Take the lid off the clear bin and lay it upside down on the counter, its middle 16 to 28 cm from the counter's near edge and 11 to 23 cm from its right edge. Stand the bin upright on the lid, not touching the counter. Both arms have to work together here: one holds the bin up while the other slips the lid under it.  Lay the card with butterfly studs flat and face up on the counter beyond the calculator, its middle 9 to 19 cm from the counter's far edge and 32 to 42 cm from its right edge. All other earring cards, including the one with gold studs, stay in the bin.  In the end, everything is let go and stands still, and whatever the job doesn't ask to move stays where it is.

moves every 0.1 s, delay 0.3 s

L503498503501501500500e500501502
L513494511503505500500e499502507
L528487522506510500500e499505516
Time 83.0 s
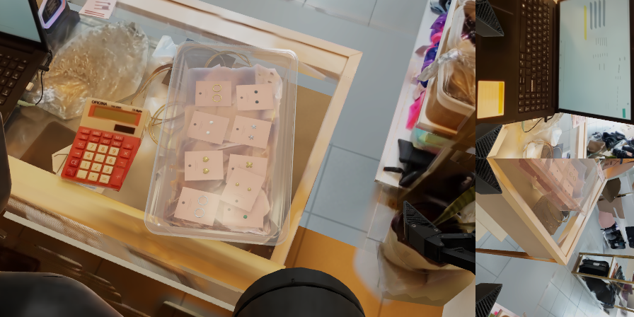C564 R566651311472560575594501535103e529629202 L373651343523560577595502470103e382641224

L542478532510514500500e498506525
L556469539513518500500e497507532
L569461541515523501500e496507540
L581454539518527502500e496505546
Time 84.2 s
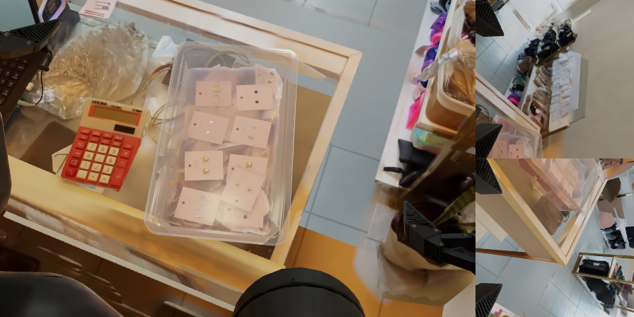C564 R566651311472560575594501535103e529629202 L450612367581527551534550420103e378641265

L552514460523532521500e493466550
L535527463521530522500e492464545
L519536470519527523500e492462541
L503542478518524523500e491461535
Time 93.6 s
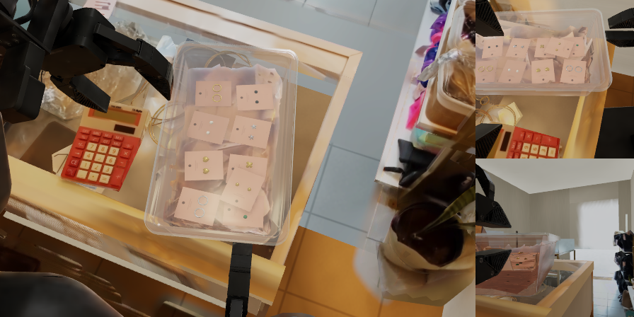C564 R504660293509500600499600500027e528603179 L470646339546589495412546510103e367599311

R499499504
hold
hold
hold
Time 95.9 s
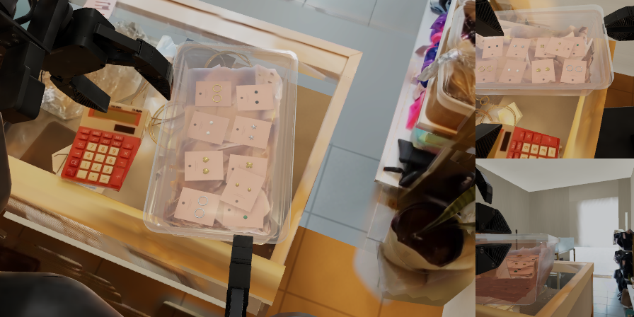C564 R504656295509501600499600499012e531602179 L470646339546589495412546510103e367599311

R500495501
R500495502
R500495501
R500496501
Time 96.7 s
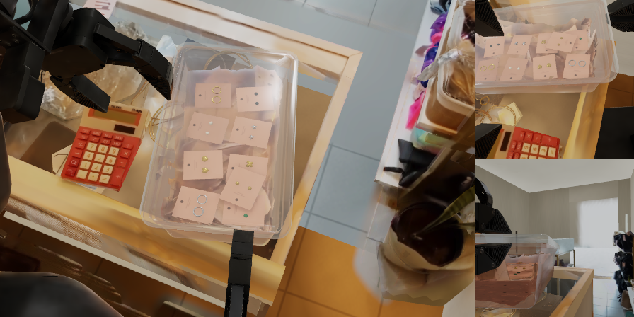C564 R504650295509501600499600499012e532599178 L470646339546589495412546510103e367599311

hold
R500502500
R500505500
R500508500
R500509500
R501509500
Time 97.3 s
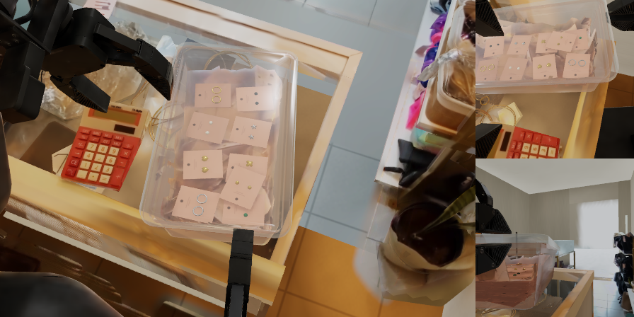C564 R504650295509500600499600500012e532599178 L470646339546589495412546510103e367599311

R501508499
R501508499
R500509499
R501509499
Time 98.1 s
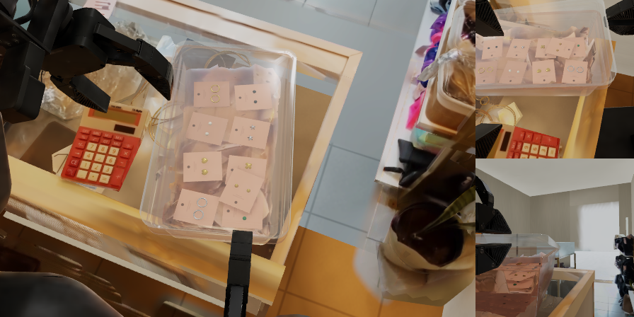C564 R504652295509498600500600502012e531601179 L470646339546589495412546510103e367599311

R501513498e504505504
R500513498
R500513498
R500512497497500500490
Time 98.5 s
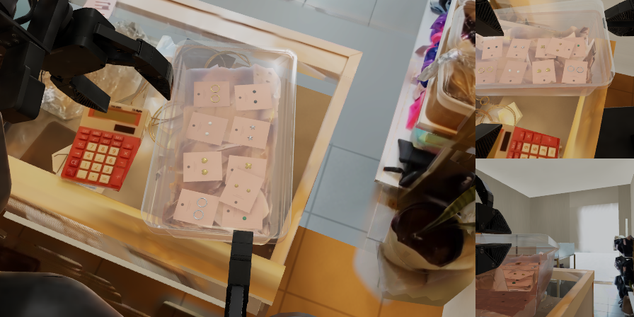C564 R504653295509497600500600503012e532602180 L470646339546589495412546510103e367599311

R500510497497500500490
R500509497497500501490
R500509498497501501490
R501509498
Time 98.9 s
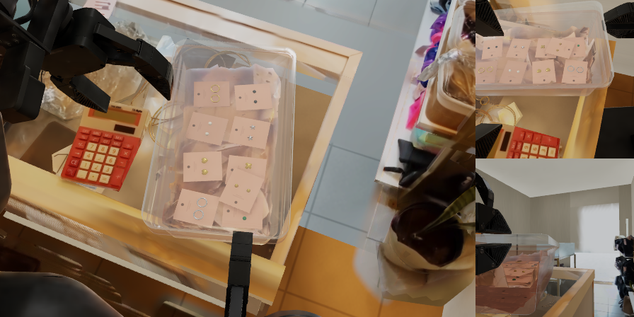C564 R504655296509497600500600503012e532603180 L470646339546589495412546510103e367599311

R500507498
R501505499
R501504499
R500504499
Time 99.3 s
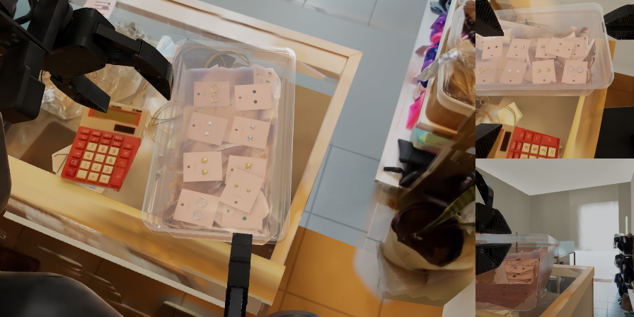C564 R504656295509499600500600501012e532603180 L470646339546589495412546510103e367599311

R500498499
R501493499
R501485499
R500478500
R499484500
R500493500
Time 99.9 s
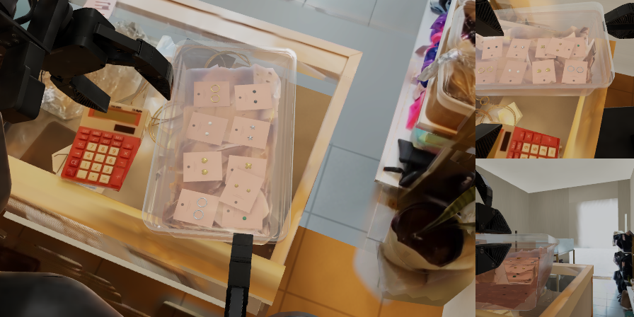C564 R504655295510501600500600499012e532602180 L470646339546589495412546510103e367599311

R500497500
R500497501
R500497501
R500497501
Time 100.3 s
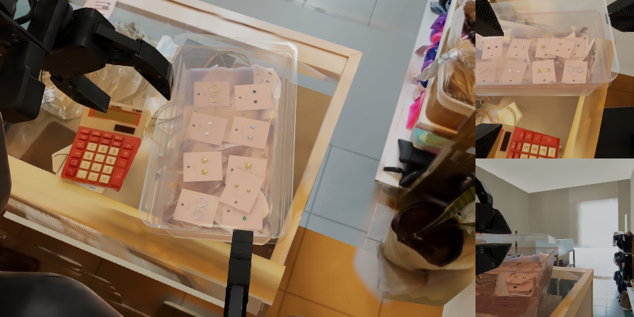C564 R504650295510501600499600499012e533600179 L470646339546589495412546510103e367599311

R500497501
hold
hold
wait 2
R520487498499500492490
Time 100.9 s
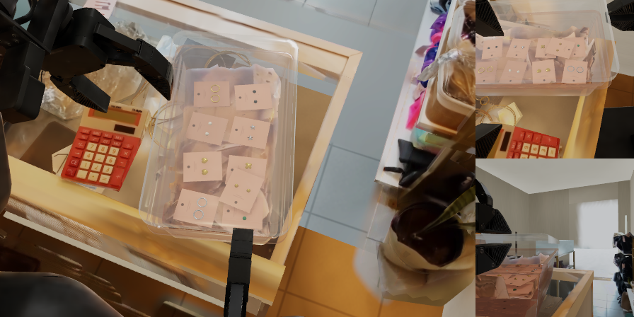C564 R504650295510500600500600500012e534598179 L470646339546589495412546510103e367599311

R540474495498500484490
R549469494498499481490
R548470494498499481490
R547469494498499481490e527453504
R547469494497500481490e524450506
R548469493497500481490
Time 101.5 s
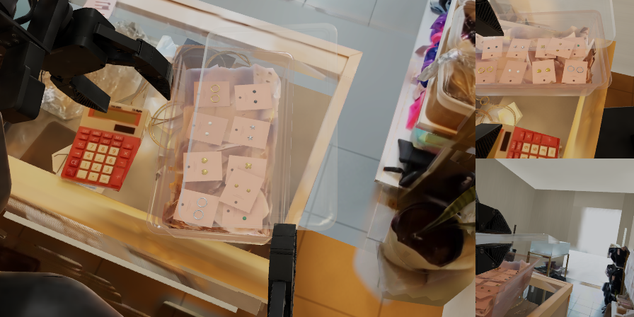C564 R519640294510500600521598498012e544588179 L470646339546589495412546510103e367599311

R547469494497499481490
R531485496497499481490
R516499498497499480490e492494495
R509510498497500480490e482510487
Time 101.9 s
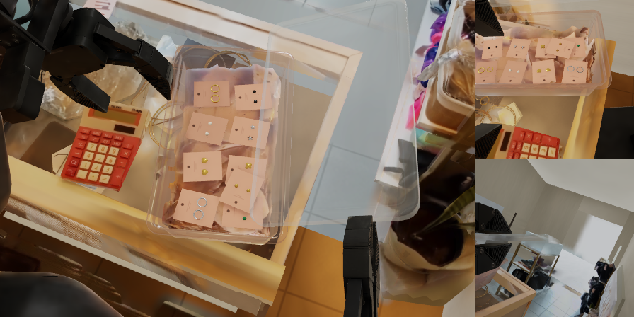C564 R539627292510500599546589496012e553571182 L470646339546589495412546510103e367599311

R506513499498500480490
R504515500498500481490
R504515501498500480490
R505514500498501480490
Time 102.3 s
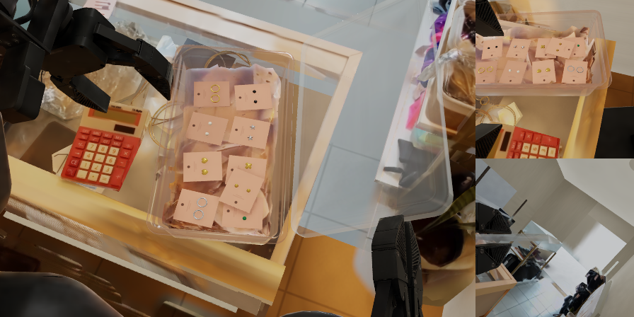C564 R545626291509501600569572493012e552566182 L470646339546589495412546510103e367599311

R506515500498501481490
R506515500497501481490
R506514501497501480490e476518492
R506514500498500480490e477518493
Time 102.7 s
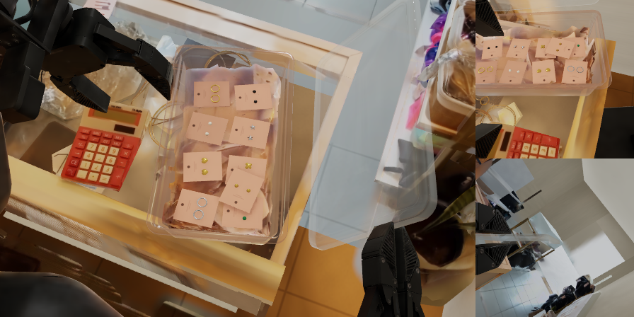C564 R545632291508502600587549492012e545574177 L470646339546589495412546510103e367599311

R507514500498501480490
R507514500498501480490
R507513500498501481490
R507508500499501489490e504508503
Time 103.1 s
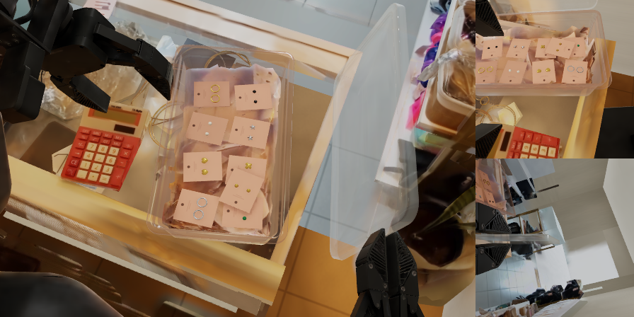C564 R545638291508503600597522492012e536581174 L470646339546589495412546510103e367599311

R506507500499501489490e507506503
R501511501498499484490
R505508500499501489490
R506506501499501488490
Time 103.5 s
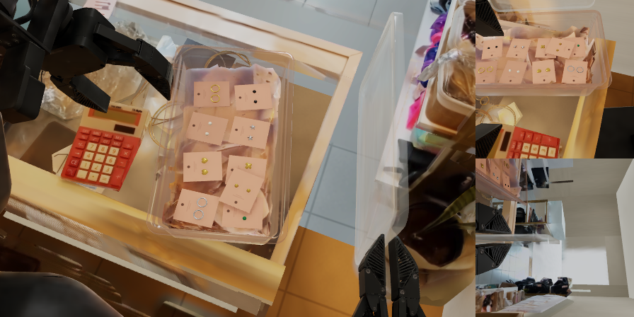C564 R546643291509503600600499491012e532586174 L470646339546589495412546510103e367599311

R503507501498500484490e504503502
R506505500499501489490e512499503
R502505500498500489490
R501507500497500484490
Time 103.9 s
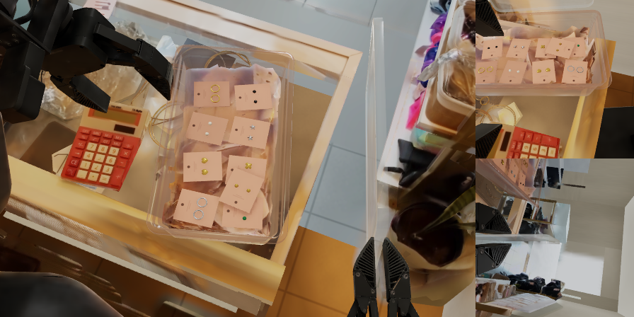C564 R546646291509504600598479492012e530589174 L470646339546589495412546510103e367599311

R504503500499501489490e505499501
R504500501500501488490e511498502
R498505501498498483490
R501504500498499482490
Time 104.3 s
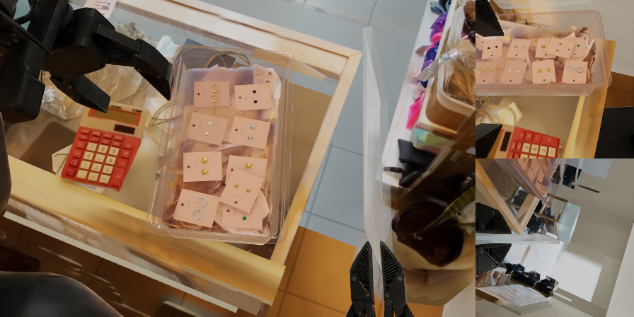C564 R546649291510505599592461493012e530590174 L470646339546589495412546510103e367599311

R503501501498500481490
R502500502498500481490e505492499
R502499502499500481490e511490500
R497502501498498481490
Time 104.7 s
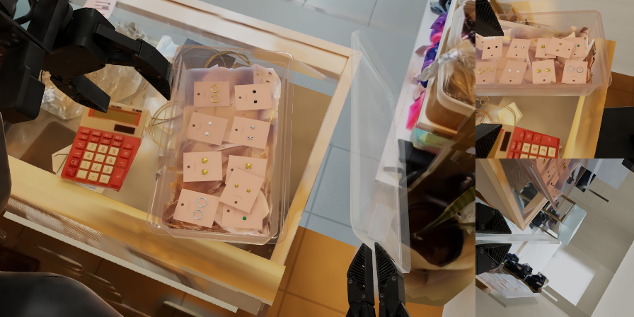C564 R545651290508506599580440497012e530589174 L470646339546589495412546510103e367599311

R499502500498499481490
R503499500499501489490e509491501
R503498501499501490490e515489501
R496503500497498485490
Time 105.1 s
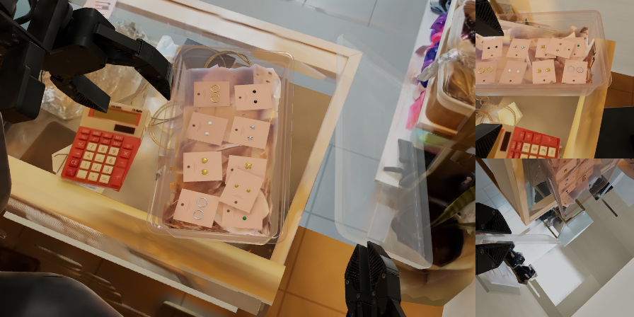C564 R544653291508506600560420500012e531587174 L470646339546589495412546510103e367599311

R498501500499499489490
R501500500499500489490e506494501
R500501501498500484490e508493501
R498500500499499490490
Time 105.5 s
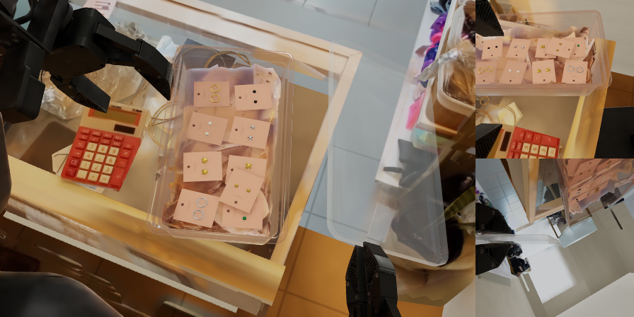C564 R544653291508507599544410502012e532584174 L470646339546589495412546510103e367599311

R498500500499500490490
R499502500498499483490
R500501501499500490490e508496502
R501501501499500490490e513496503
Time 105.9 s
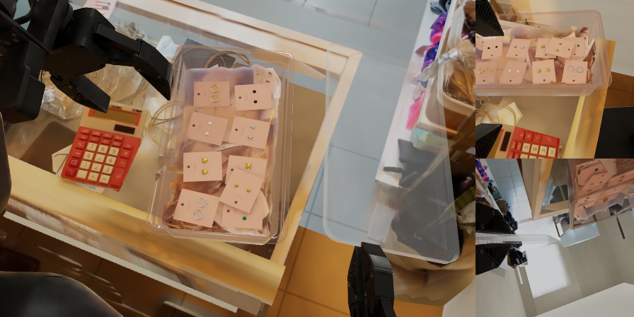C564 R544654291509507599527404504012e533583174 L470646339546589495412546510103e367599311

R496502500498498484490
R498501500499500490490
hold
Re508499502
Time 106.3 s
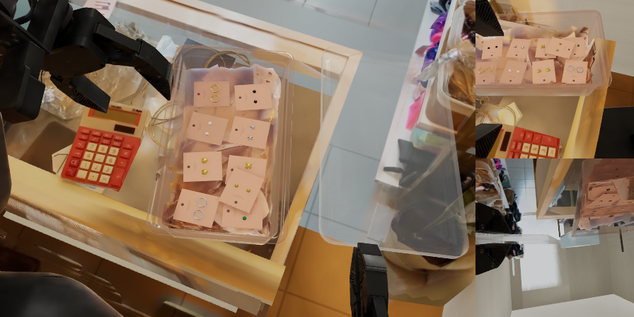C564 R543654291509507599506400507012e534582174 L470646339546589495412546510103e367599311

Re508498502
hold
hold
hold
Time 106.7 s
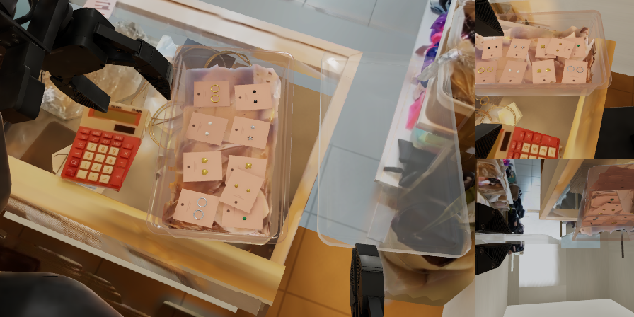C564 R543655291510507599501400507012e534582174 L470646339546589495412546510103e367599311

hold
hold
hold
hold
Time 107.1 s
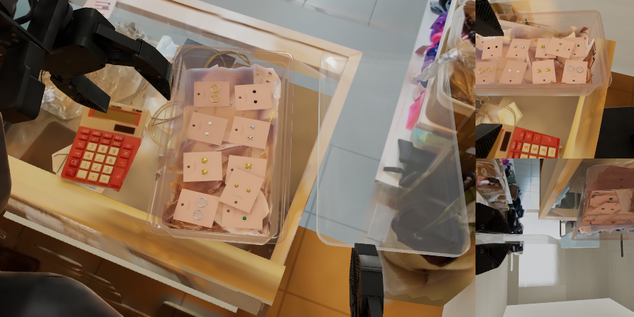C564 R543655291509507599501400507012e534582174 L470646339546589495412546510103e367599311

hold
L503510500500499502460
L505519500500499505460
L507524498500500506460
L508523498500500505460
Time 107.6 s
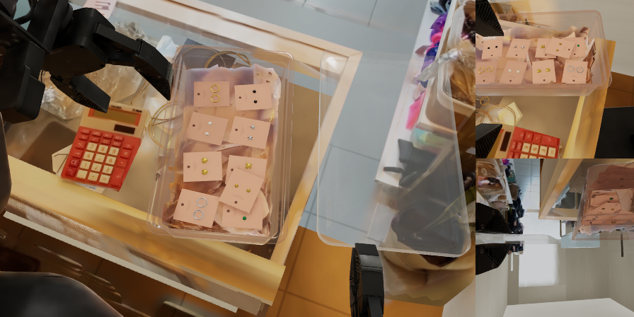C564 R543655291510507599501400507012e535582174 L471646340545589496411545509101e367600311

L508522498500500504467
L507521498500500503477
L507518497499500502488
L507516497
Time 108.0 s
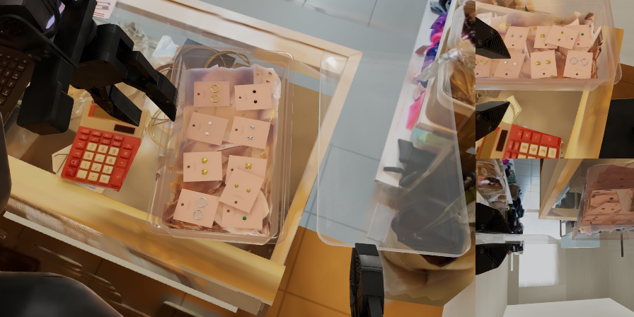C564 R543655291510507599501400507012e535582174 L473655340539592497408539509050e372601312

L507515498
L506515497
L506515497
L506516497
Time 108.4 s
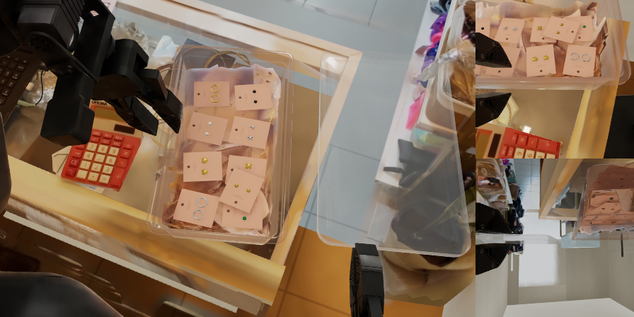C564 R543655291510507599501400507012e535582174 L475661340537593497407537509033e375603312

L503510497500500500468
L501504497500500500468
L501501498500500500478
L500501499500500500490
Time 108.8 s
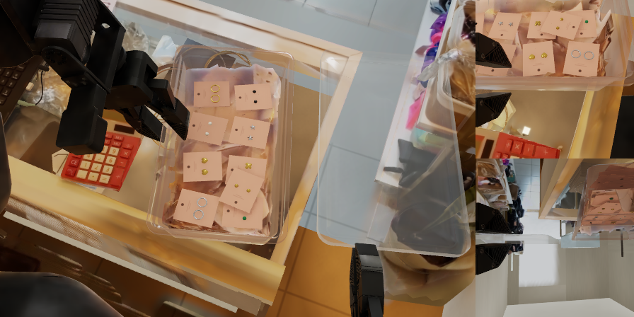C564 R543655291510507599501400507012e535582174 L477666340537593497407537509028e377605312

L500501499500500500490
L500501499500500500490
L500496499
L500491499
L502478501500499500490
L505466505500496499490
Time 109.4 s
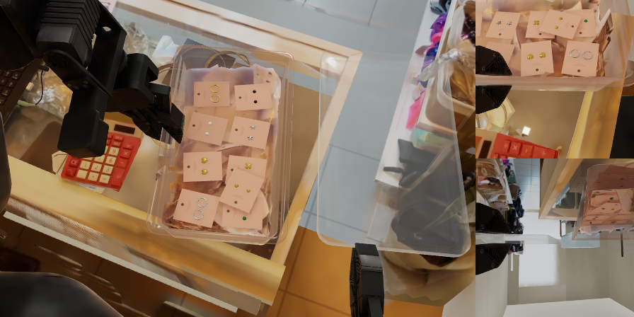C564 R543655291510507599501400507012e535582174 L477667340537593497407537509011e377605312

L508458508501495498490
L509454508501495497490
L509454508501495498490
L509454508502495498490
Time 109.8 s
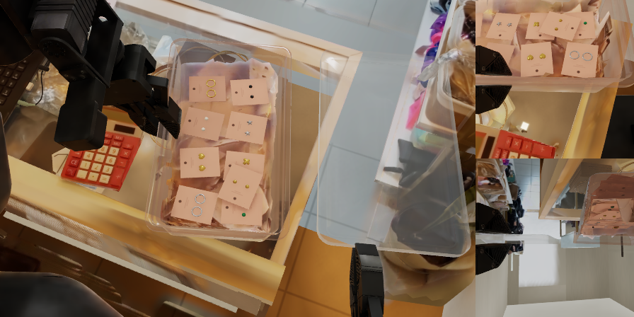C564 R543655291510507599501400507012e535582174 L477660339535594497406535505012e377604313

L510454507502496497490
L509453506501496497490
L507468505501497498490
L506483503
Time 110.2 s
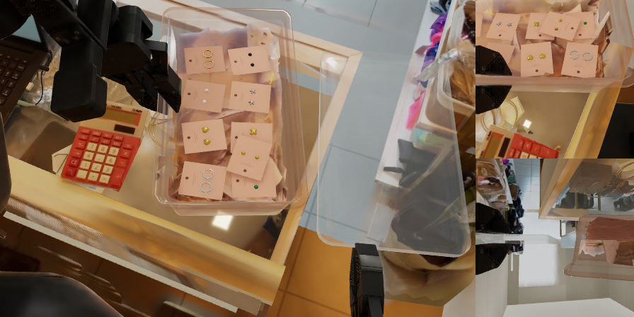C564 R543655291510507599501400507012e535582174 L478646342535594500406535497012e378600315

L503493500
L503494500
L503494501
L503494501
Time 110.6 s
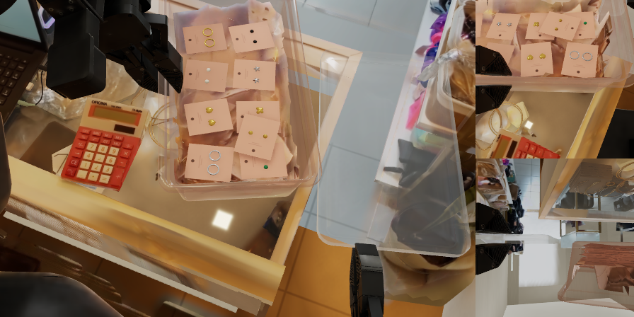C564 R543655291510507599501400507012e535582174 L480637343536593501407536494012e379597316

L502495501
L501498500
hold
hold
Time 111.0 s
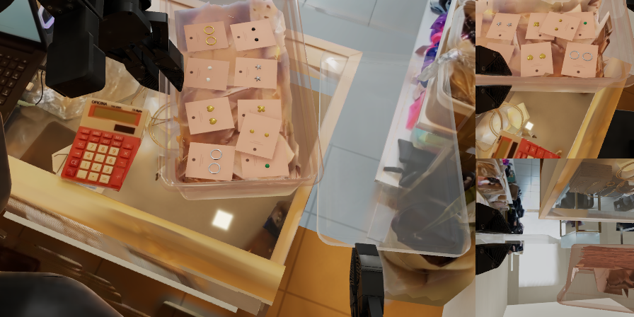C564 R543655291510507599501400507012e535582174 L480636343536593502407536494012e379597316

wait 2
R494502501
R489503502500499500490
R486504504e505505503
R486504505500499500490e507505503
R483504505501497500490
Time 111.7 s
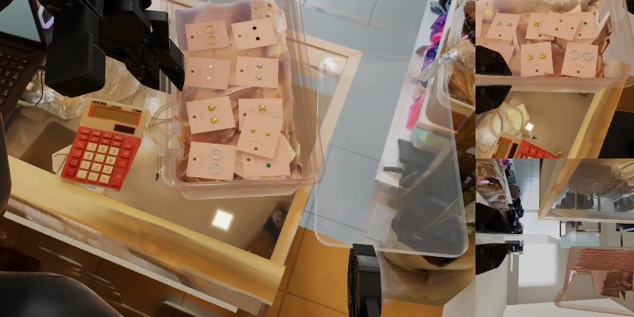C564 R542655291509507599501400507012e535582174 L480636343537593502407537495012e379596316

R485504504
R486505504
R492503502
R492503502500499500490e506503503
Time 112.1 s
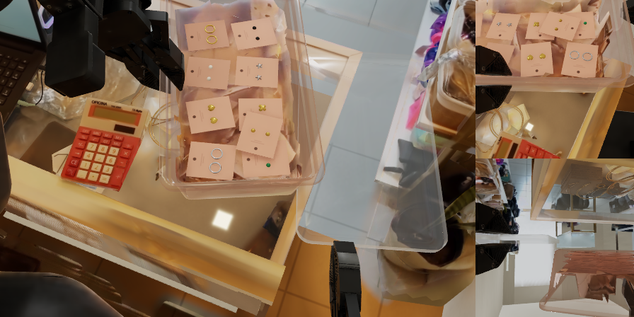C564 R536656293507507600501400507012e536584175 L480636343537593502407537494012e379596316

R489504503e507504504
R484504504
R485504504500498501490
R486505504
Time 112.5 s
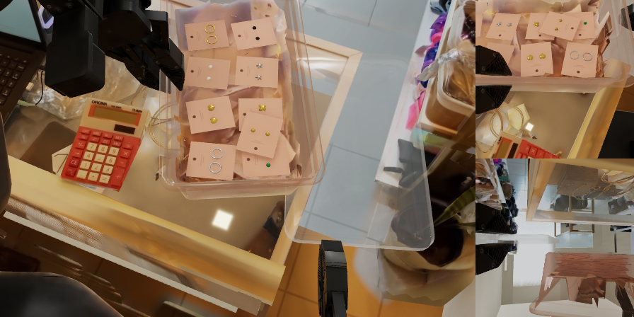C564 R532658294506506600500400506012e535586175 L480636343537593502407537494012e379596316

R486505504
R486505504500499500490
R492504502e505505503
R492504502e505505503
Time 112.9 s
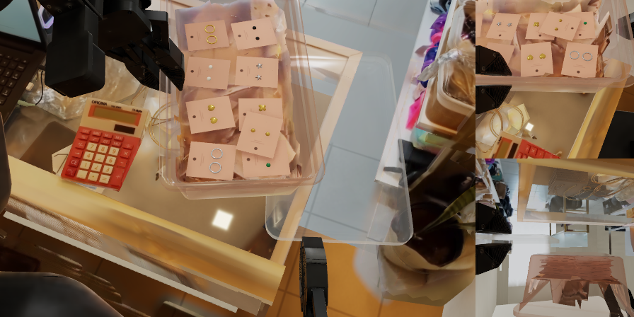C564 R526659295504506600501400506012e536589176 L480636343537593502407537494012e379596316

R487504503
R485505504500498500490
R486505504
R486505504
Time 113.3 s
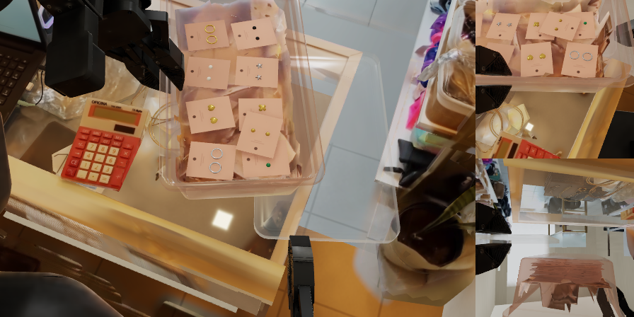C564 R522660296503506600501400506012e535591176 L480636343537593502407537494012e379596316

R486505504500499500490
R487505504e503509504
R492504502e506506504
R489504502500498500490
